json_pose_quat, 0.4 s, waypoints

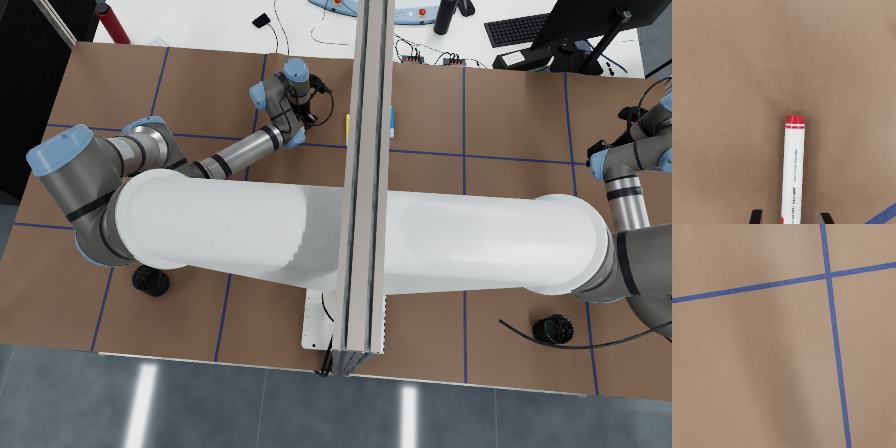R 435 -742 276, -8 11 -99, -17 -98 -9, 87. L 663 201 48, 0 0 -100, -57 -82 0, 43. Camera -243 18 1522, 33 2 -94, 7 -100 0
{"right": {"position": [0.435, -0.742, 0.276], "rotation": [0.050, -0.994, 0.081, 0.046], "gripper": 0.087}, "left": {"position": [0.663, 0.201, 0.048], "rotation": [0.001, 0.954, -0.301, -0.001], "gripper": 0.043}}

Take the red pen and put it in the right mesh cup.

{"left": {"position": [0.663, 0.202, 0.009], "rotation": [0.001, 0.953, -0.302, -0.001], "gripper": 0.044}}
